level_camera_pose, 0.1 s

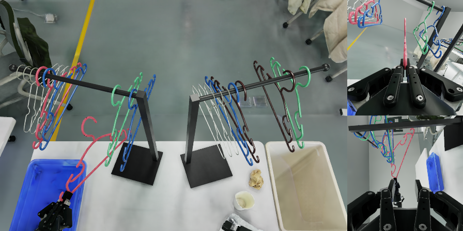R 159 880 71, -86 5 52, 0 100 -9, 39. L -347 813 156, 32 5 95, 90 -33 -29, 6. Camera 1223, -1 88 48, 100 1 0
R540720268414505552500600491039 L413703289532505595590467471006

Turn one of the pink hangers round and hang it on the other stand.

R540720268414505552500600491040 L416699294529493596593480471000
